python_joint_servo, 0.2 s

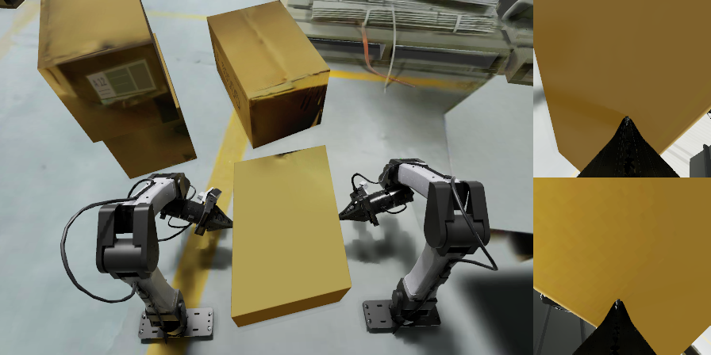R joints -2 104 64 -80 -65 2, 240 -162 144, -18 92 -35, -53 -39 -75, 0. L joints -1 99 60 -69 63 2, 236 153 134, -18 -89 -43, 24 -46 85, 0. Camera -140 49 940, 55 0 -83, -4 -100 -2
right.servo_j([-0.030, 1.820, 1.109, -1.403, -1.141, 0.042])
right.gripper.move(0.000)
left.servo_j([-0.024, 1.734, 1.039, -1.198, 1.102, 0.031])
left.gripper.move(0.000)

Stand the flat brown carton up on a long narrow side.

right.servo_j([-0.010, 1.814, 1.117, -1.471, -1.310, 0.062])
left.servo_j([-0.040, 1.693, 1.033, -1.189, 1.235, 0.047])
